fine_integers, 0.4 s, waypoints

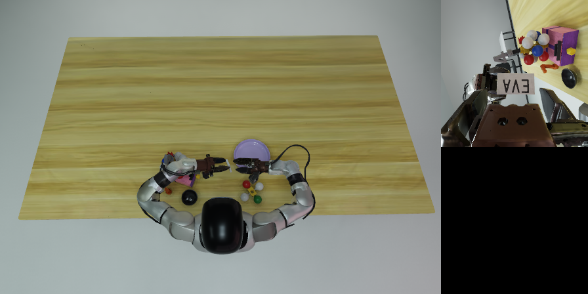R 255 -59 267, 10 97 -20, -21 -18 -96, 71. L 261 -10 277, 17 -91 -39, -89 -31 34, 30. Camera -25 -7 1230, 36 2 -93, 1 -100 -2
25514,-5921,26700,-17580,2585,687,7051,26086,-1038,27651,18253,-10057,8706,3029

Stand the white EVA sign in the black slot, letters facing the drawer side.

25633,-5741,26911,-17535,2521,615,7113,26777,-857,28187,18211,-10016,9111,0
